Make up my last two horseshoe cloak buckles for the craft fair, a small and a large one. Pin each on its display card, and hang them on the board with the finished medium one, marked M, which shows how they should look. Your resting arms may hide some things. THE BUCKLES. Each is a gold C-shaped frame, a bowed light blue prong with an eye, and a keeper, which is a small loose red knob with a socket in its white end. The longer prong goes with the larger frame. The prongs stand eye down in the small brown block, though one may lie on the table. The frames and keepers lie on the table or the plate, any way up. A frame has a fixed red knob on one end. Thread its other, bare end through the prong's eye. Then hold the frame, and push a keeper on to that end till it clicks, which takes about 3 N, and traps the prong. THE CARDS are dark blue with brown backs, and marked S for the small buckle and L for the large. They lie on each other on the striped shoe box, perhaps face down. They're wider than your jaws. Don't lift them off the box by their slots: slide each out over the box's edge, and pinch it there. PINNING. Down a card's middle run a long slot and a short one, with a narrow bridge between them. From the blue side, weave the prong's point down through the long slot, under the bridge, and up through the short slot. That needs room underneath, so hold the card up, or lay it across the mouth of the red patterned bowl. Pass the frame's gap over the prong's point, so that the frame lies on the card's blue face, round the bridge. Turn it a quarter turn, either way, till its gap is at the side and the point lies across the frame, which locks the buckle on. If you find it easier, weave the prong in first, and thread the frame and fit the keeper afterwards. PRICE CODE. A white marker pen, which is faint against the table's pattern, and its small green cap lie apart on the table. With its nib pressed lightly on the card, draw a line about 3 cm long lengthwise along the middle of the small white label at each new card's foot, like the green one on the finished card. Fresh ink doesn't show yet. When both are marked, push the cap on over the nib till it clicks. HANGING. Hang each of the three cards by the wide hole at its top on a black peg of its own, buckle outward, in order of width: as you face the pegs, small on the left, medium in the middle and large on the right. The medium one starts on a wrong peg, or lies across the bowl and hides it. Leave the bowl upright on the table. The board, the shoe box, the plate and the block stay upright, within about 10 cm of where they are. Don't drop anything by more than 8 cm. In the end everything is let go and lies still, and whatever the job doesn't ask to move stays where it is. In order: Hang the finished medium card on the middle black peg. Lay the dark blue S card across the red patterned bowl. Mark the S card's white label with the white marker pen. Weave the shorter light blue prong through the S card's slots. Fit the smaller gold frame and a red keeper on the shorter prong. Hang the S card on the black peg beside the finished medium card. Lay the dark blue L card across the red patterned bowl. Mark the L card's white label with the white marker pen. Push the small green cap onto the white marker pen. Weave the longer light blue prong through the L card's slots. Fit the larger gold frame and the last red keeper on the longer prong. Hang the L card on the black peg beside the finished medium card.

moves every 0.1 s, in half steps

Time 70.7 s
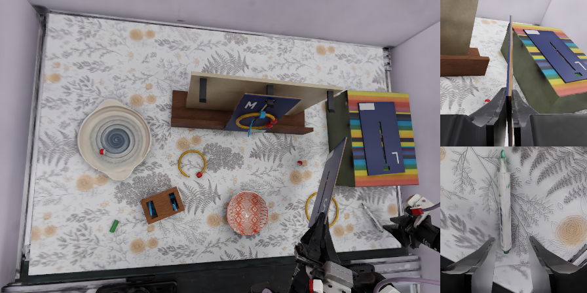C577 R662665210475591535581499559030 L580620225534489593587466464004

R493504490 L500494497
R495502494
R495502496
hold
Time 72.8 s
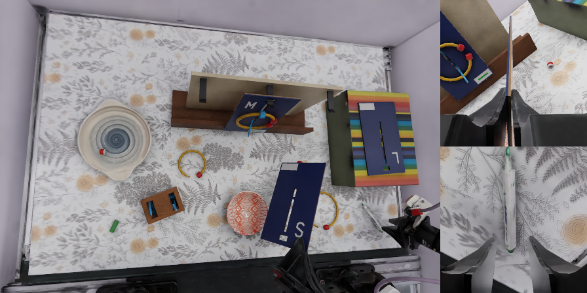C577 R662665209475591534581501559030 L569625210551495586576549458004

L475538479525504561496
L474540481525504561496
L473542483525504561496
L475540484524504558496
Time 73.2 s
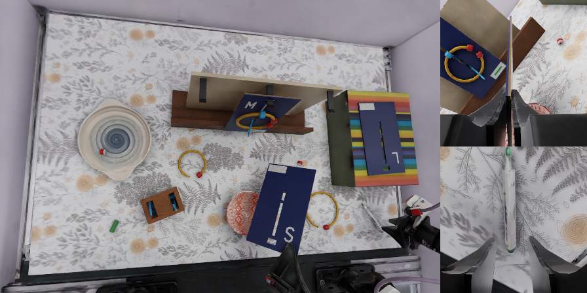C577 R662665209475591534581501559030 L566630206556499583558572462004

L473540483524506558496
L473542483524506558496
L470546483523506559496
L470548483524506558496
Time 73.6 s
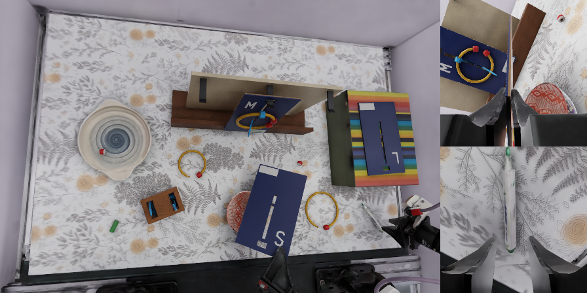C577 R662665209475591534581501559030 L563636202560505580536588468004

L469550485524506558496
L467550488523506557496
L470546490522504551496
L472542494518502546496
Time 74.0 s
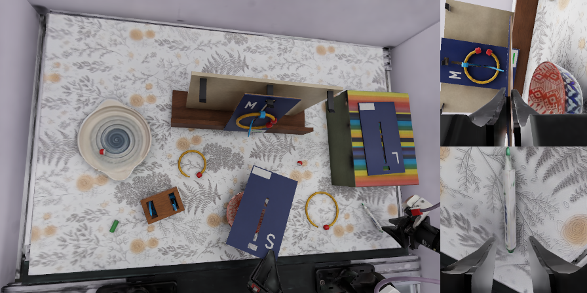C577 R662665209475591534581501559030 L559642199563511577513596476004

L480530497513500532496
L482528501511498528496
L482526501511498526496
L480528500511498526496
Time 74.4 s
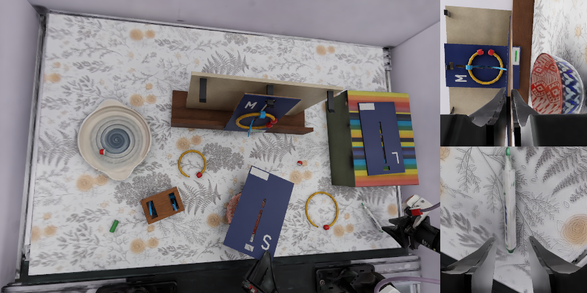C577 R662665209475591534581501559030 L557644199563513576503598480004

L480530500510498527496
L480532500510498527496
L479532502510498527496
L480528503509496524496
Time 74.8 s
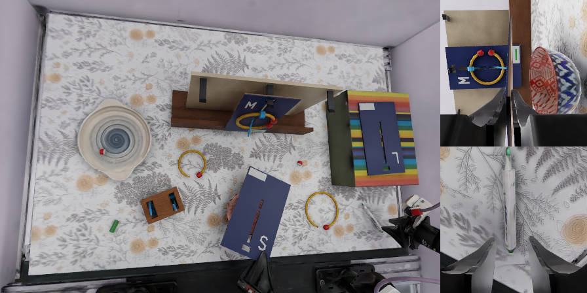C577 R662665209475591534581501559030 L556647198564516575496598483004

L485522504509496519496
L489518504506494515496
L489518504505494514496
L490518507504494511496
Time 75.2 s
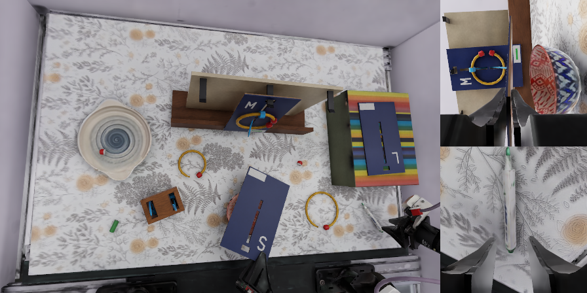C577 R662665209475591534581501559030 L556647197564517575493598484004

L490518507504494511496
L490516507504494511496
L490508507502494507496
L491502506502494504496
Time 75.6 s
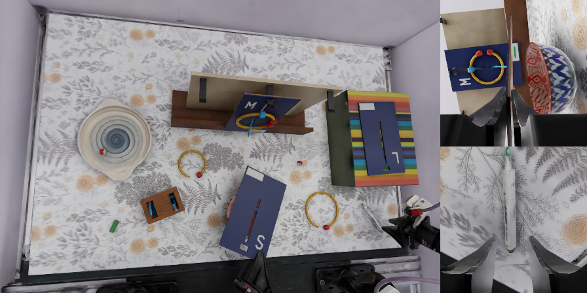C577 R662665209475591534581501559030 L555649198563518576489598485004

L492500504
L496498502
hold
hold
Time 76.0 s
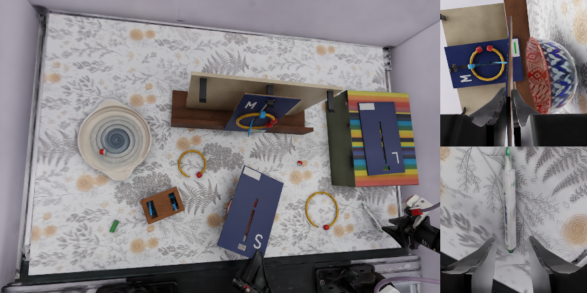C577 R662665209475591534581501559030 L554649198561519577487598486004

hold
L503496500
L503496500
L503496500
L503496500
L503496500
L503496500
L504496498
L504496498
L503496500
L503496500
L503498500
hold
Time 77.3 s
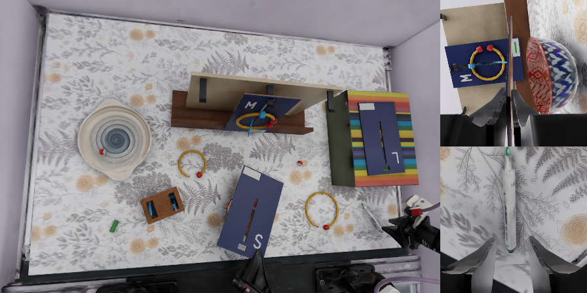C577 R662665209475591534581501559030 L554649198561519577488598486004

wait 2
R495514504
R490526507
R489532512500498500500
R496524515
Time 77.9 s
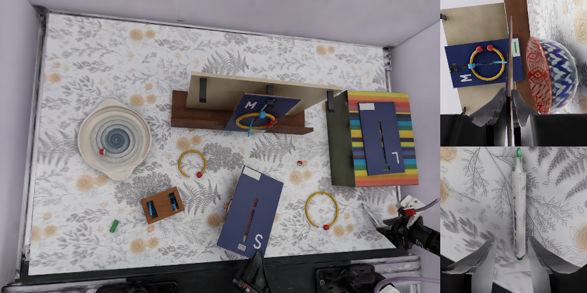C577 R660669208472591532581504559030 L554649198561519577488598486004

R502518521504498495500
R505514521504500495500
R501516518
R501516518
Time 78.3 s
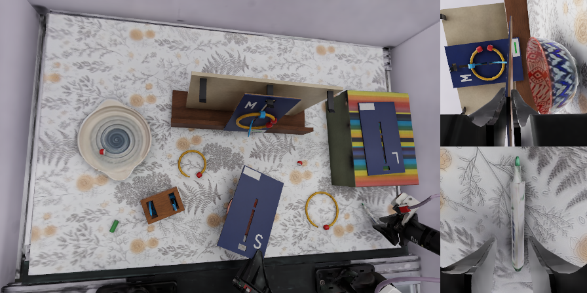C577 R659671210473591532581504559030 L554649198561518577488598486004

R500518517
R501518518
R502514517
R505506514504500495500
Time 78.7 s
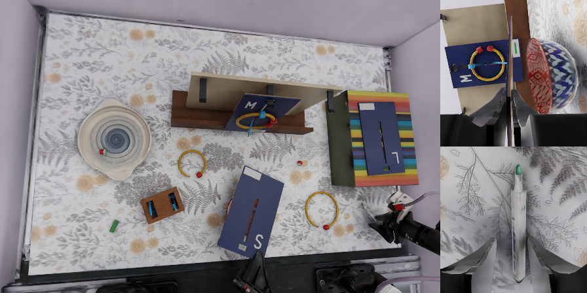C577 R658674210472591532581504559030 L554649198561518577488598486004

R506502512504500495500
R504500511504498495500
R506498509
R504498508
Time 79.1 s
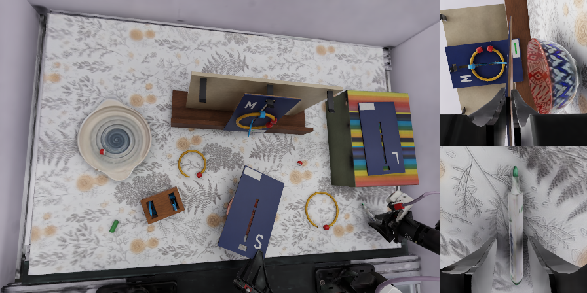C577 R659674211473591532581503559030 L554649198561518577488598486004

R504498508
R502498507
R502498504
hold
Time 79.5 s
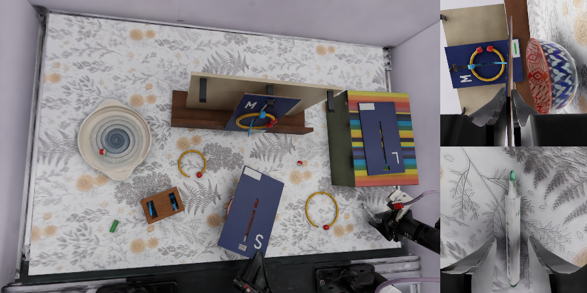C577 R659674212474591533580502560030 L554649198561518577488598486004

hold
hold
R503498500498502499480
R501500498498502499480
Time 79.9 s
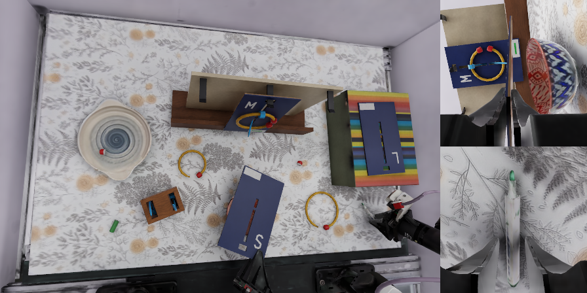C577 R659674212474591533580502559018 L554649198561518577488598486004

R503500500498500499485
hold
hold
hold
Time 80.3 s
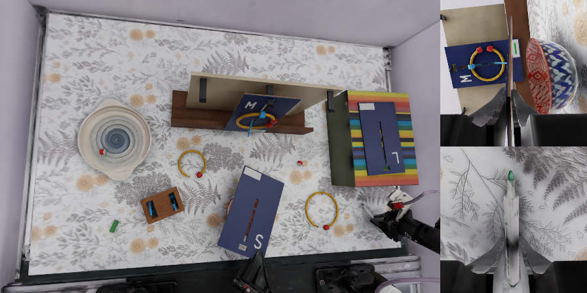C577 R659674212474591533581502559012 L554649198561518577488598486004

R503498500500500497488
R503498500501500498488
R503500500501500498489
hold
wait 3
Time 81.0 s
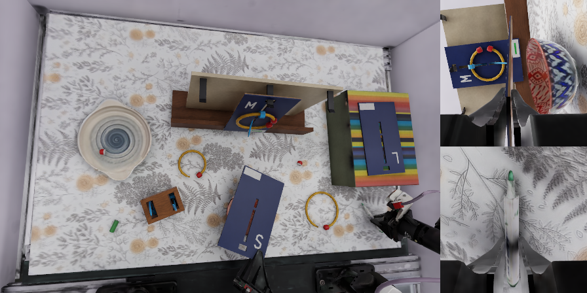C577 R659674212474591533581502559012 L554649198561518577488598486004

hold
hold
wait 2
R492472501499498502490 L500518500
R486444505498496499490 L500538500
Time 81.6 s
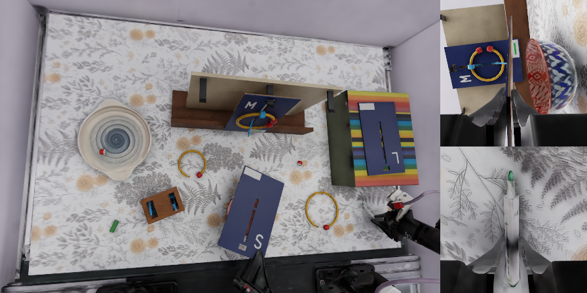C577 R659673212475591533581501559012 L555650198561519577488598486004

R465428517496484495490 L500536500
R447424531494472491490 L497520500
R448444526493474492490 L494498501500500493496
R443456520489476494490 L494494501500500493496
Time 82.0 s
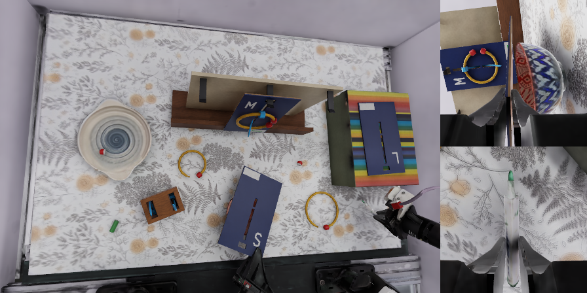C577 R651664217474592530570497571012 L555654198561518577488598486004

R444458518489476492490 L492498501
R452460521491478488490 L489502502
R444454528495474486490 L489506502
R444454528494476485490 L490506503
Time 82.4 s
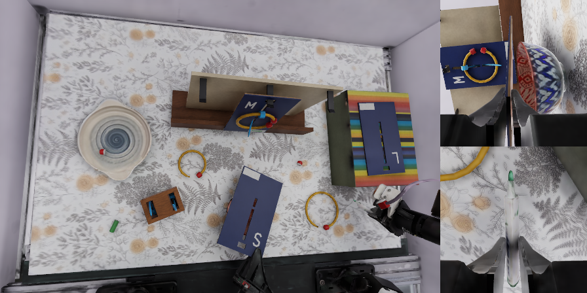C577 R642660220475594522558496581012 L555654198562517577490598486004

R451458526495480486490 L494502501
R446456530496478485490
R444460528495478484490
R448466526495480484490
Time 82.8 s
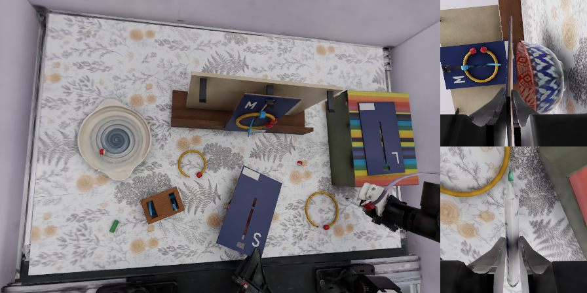C577 R634655224478596519546493589012 L555654198562518577490598486004

R445466531498478483490
R445468531497478480490
R449470529499480482490
R441468533501478481490
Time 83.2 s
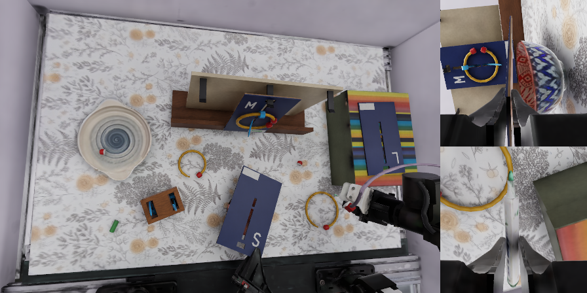C577 R622650229483597515528490595012 L554654198562518577489598486004

R441470533503480480490
R443472533501480481490
R437472538504480481490
R437474538505480479490
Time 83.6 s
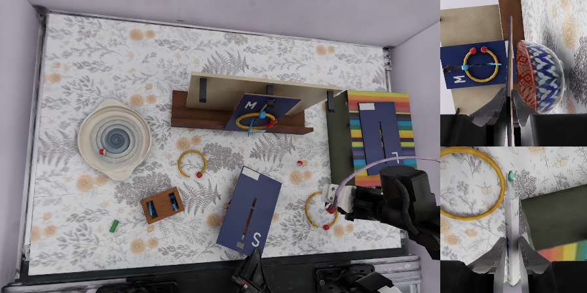C577 R613647233488598514515487598012 L554654198561517577489598486004

R439476535507480480490
R432476534510478480490
R431476536511478478490
R434476536511480478490
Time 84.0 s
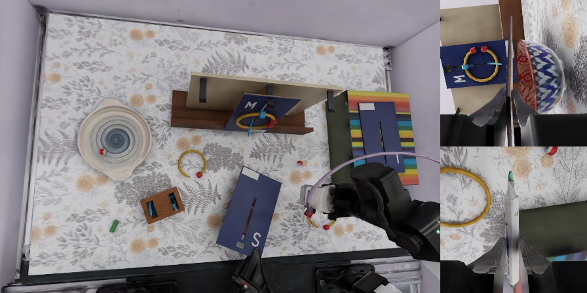C577 R600644238495598517497483598012 L554654198561517577489598486004

R427478538513480480490
R428480536514480478490
R432482534514480478490
R427482535514478478490
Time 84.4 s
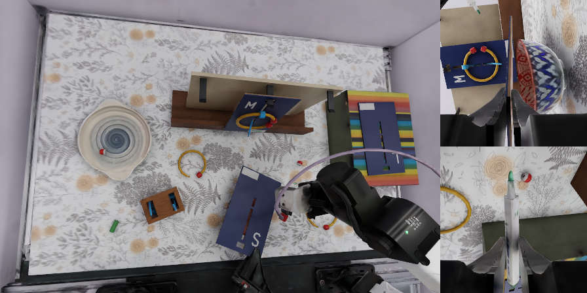C577 R588642242500598522483478596012 L554654198561518577489598486004

R431484533514478478490
R433484533515480479490
R454486525513484482490
R463488523512486484490
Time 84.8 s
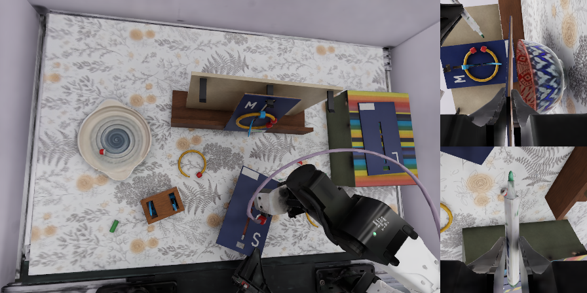C577 R578642245504596527473475593012 L554654198561518577489598486004

R469486522511488486490
R466486522511488486490
R466490519508488486490
R471492516507488488490
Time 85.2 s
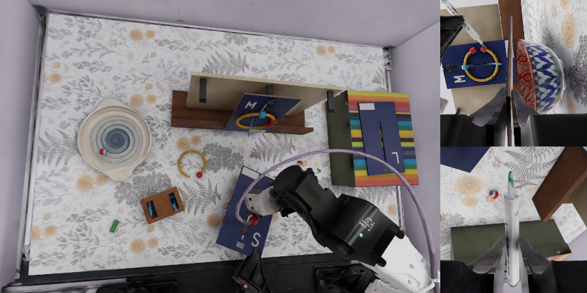C577 R574641247507595530467474591012 L554654198561518577489598486004

R476492515507490488490
R479492515507492490490
R479490515507492490490
R476492515507492490490
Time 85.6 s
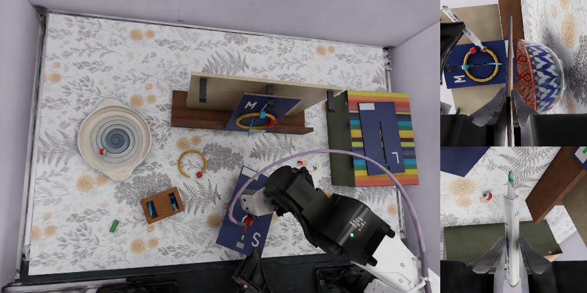C577 R571641248508594532463473589012 L554654198561518577489598486004

R480492513507492490490
R484494511506494492490
R491494508505496494490
R494494508505496494490
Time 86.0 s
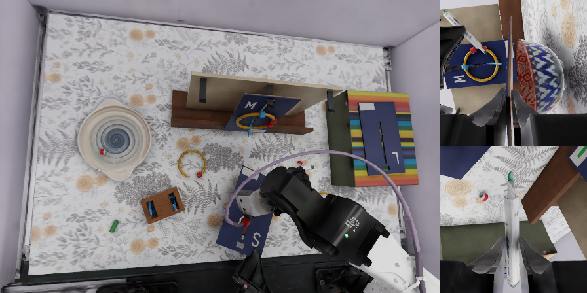C577 R570641248509594533461473588012 L554654198561518577489598486004

R494494508505498494490
R494494508504498495490
R494494508504498495490
R496498505
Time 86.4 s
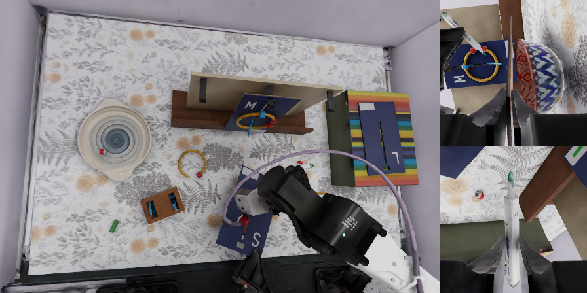C577 R569640250511593534460472587012 L554654198561518577489598486004

hold
hold
hold
hold
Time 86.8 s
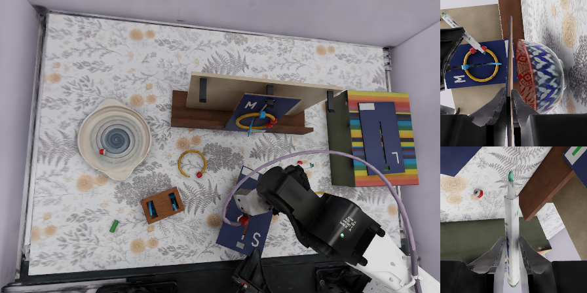C577 R569640250512593535459473587012 L554654198561518577489598486004

R497518498 L500506500
R494534495 L500512500
R493546492 L498514499
R498546493 L498512499
R496544495 L500504500
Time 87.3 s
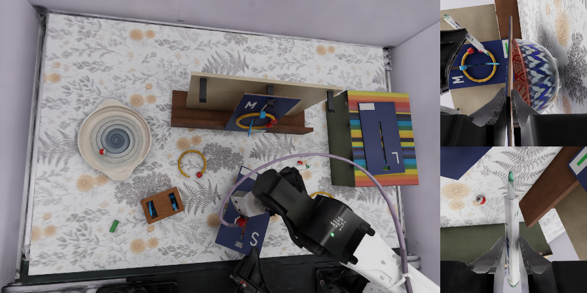C577 R568644249512593535458473586012 L554656198561519577487598487004

R496538499
R497538498499500502490
R498538496
R499538494
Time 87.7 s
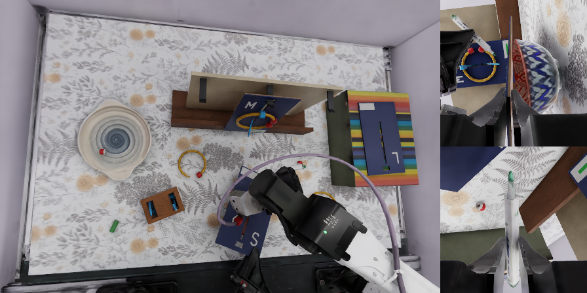C577 R567647249511593535457473586012 L554656198561518577488598487004

R498536493
R498538493
R498532493
R499528494
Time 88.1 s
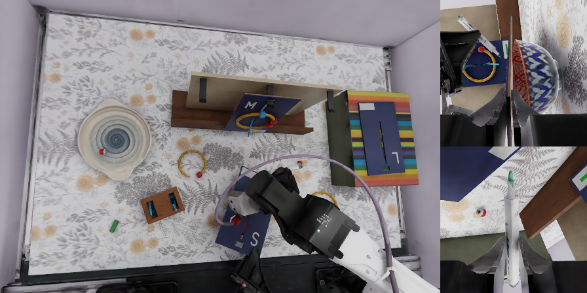C577 R567649249511593535457473586012 L554656198561518577489598486004

R502522494
R504520495
R505520494
R505520494
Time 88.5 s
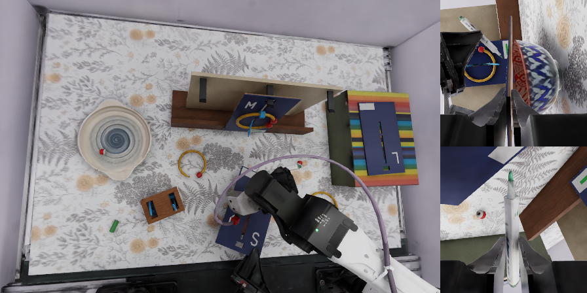C577 R567650249511593535457473586012 L554656198561518577489598486004

R505516494
R501508496
R498504499
hold
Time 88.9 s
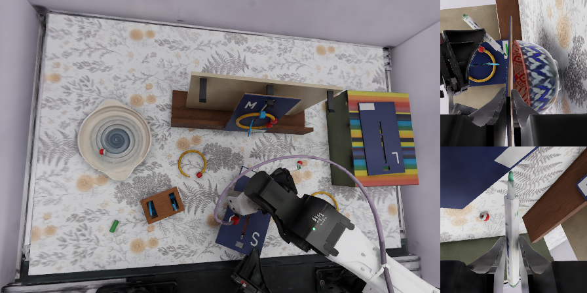C577 R567652248511593535457473586012 L554656198561518577489598486004

hold
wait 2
R500506497
R498510496
R498514496
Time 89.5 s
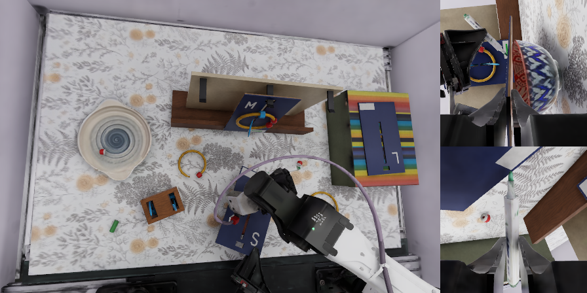C577 R567652248511593535458473587012 L554656198561518577489598486004

R495516496
R495512496
R496508499
R497504500
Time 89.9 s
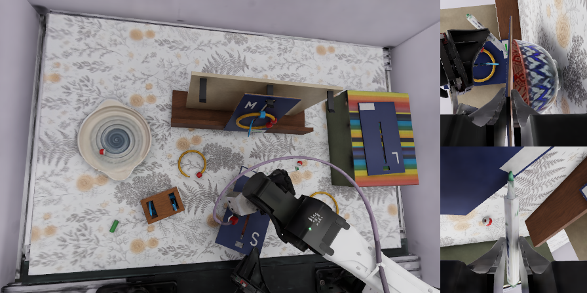C577 R567654248511593535458473587012 L554656198561518577489598486004

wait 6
R498504499
R496504499
R496504499
R494506501
R492504501
R490504503
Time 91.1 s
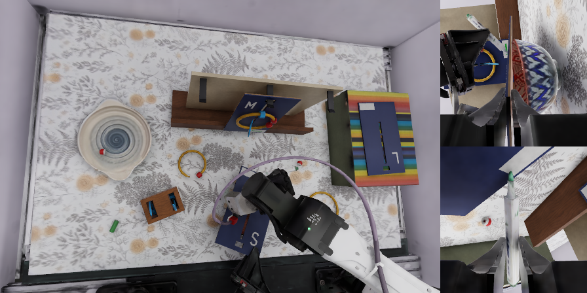C577 R567654248512593535458473586012 L554656198561518577489598486004

R486502505
R484500505
R481498506
R480496507
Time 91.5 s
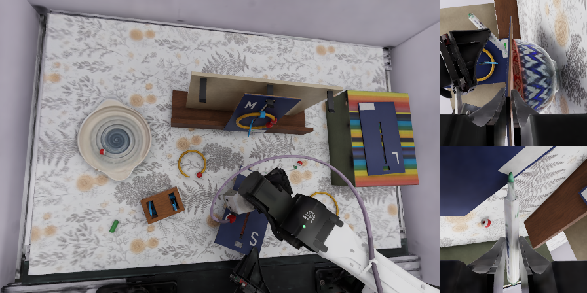C577 R566655248513593535458473587012 L554656198561518577489598486004

R478494506 L503496500
R476494505 L503496500
R480494503 L503498500
R483494502 L503498500
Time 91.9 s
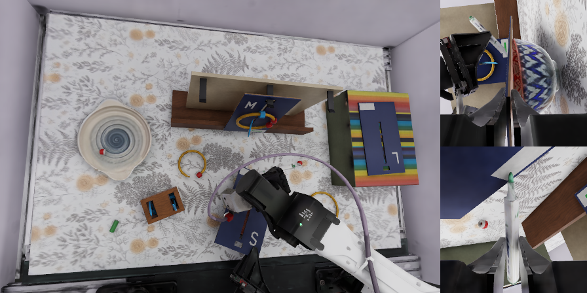C577 R565655249513593535458473587012 L554656198561518577489598486004

R484494501 L503498500
R484494501 L504498498
R484494501 L504498498
R486494499 L504498498
R487494500
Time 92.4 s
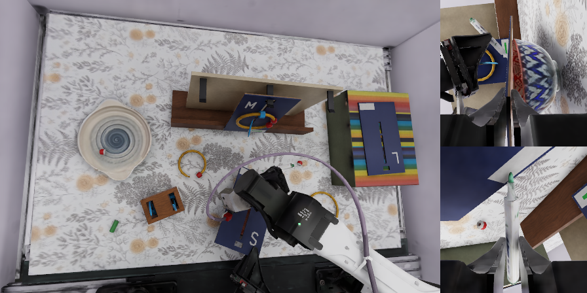C577 R564655250513593535458473586012 L554656198561518577489598486004

R491494498
R495496496
hold
hold
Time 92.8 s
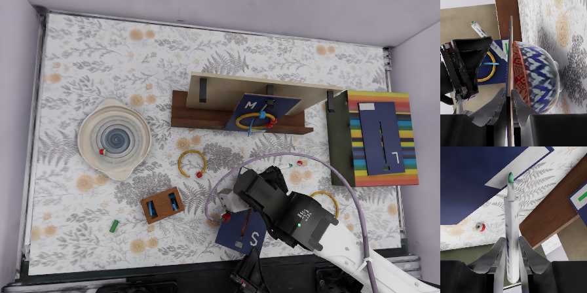C577 R563654250511593535458472586012 L554656198561518577489598486004

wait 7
R499498502
R496498502
R492498504
R488498506
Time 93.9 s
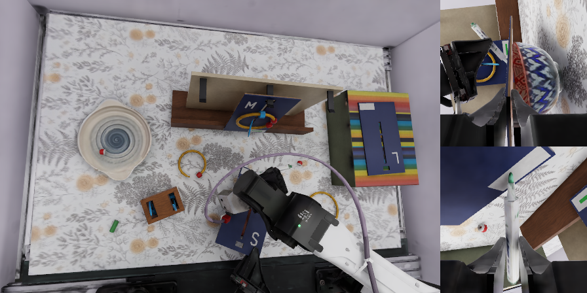C577 R562654249511594534457474587012 L554656198561518577489598487004

R487500510
R489500512
R489502514
R488502513
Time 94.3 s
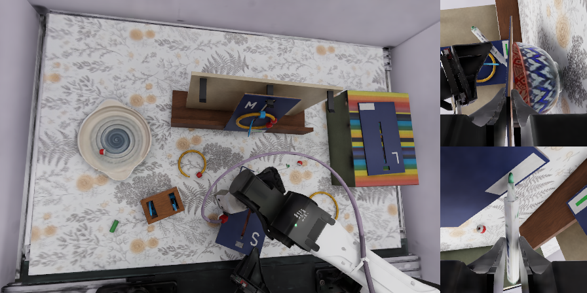C577 R560654249511594533457474587012 L554656198561518577489598486004

R490502513
R493502512
R497502510
R497502510
R497502510
R497502510
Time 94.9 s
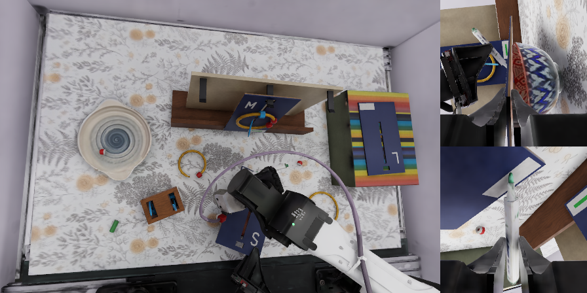C577 R560654249511594533457475587012 L554656198562518577489598486004

R497500510
R497500510
R498500509
R500500507
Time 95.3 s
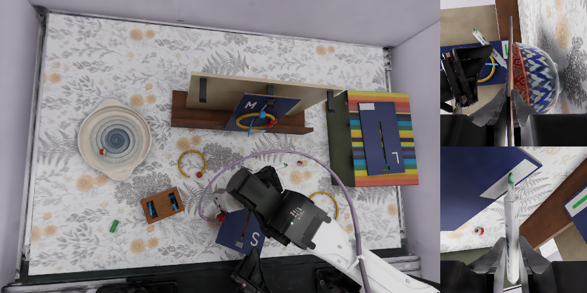C577 R559654250511594533457474587012 L554656198562518577490598486004

R501500506
R501500506
R501500506
hold
hold
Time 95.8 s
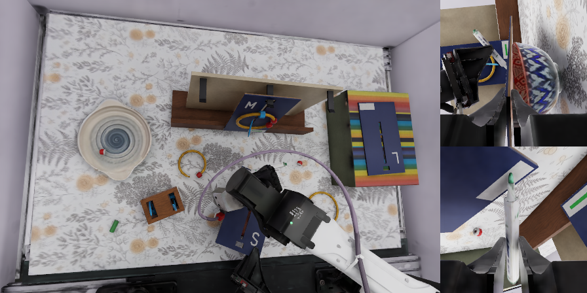C577 R559655250511593534458473586012 L554656198562518577490598486004

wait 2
R506484502
R508468506
R511454508
R512446507
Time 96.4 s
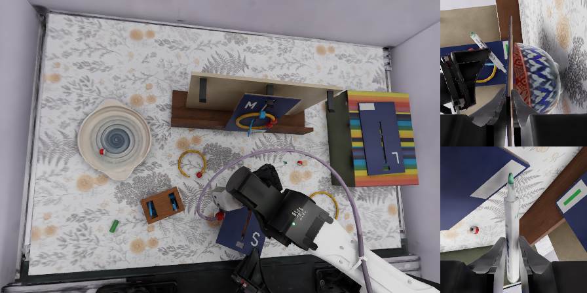C577 R558652251509593535458472586012 L554656198562518577488598487004

R514454501
R518470499 L497510500498502499514
R520480497 L497518498498502499505
R518484499 L497522498
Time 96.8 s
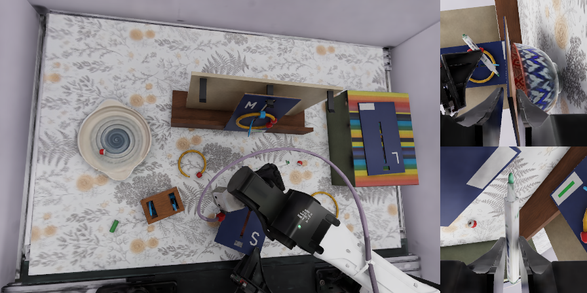C577 R558649251510593535458472586012 L554657198561518577487598487010

R517484500 L497518498497502498495
R514484501 L497514498496500495505
R513486502 L497512498496502495506
R509488502 L497518498496502495505
